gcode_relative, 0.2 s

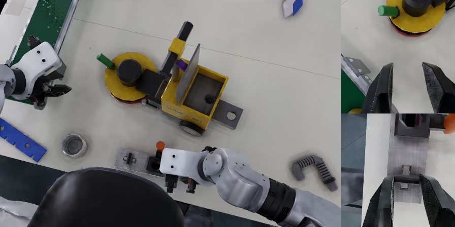R 162 -48 54, -4 40 -92, 100 9 0, 26. L 277 244 129, 42 -39 -82, -67 -74 1, 32. Camera 83 -36 761, 27 7 -96, 24 -97 0

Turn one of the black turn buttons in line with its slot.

T1 G91 G1 X0.9 Y0.2 Z-0.2 A-1.2 B-0.5 C11.1 S15.7
T2 G91 G1 X0.0 Y0.0 Z0.0 A0.0 B0.0 C0.0 S30.4
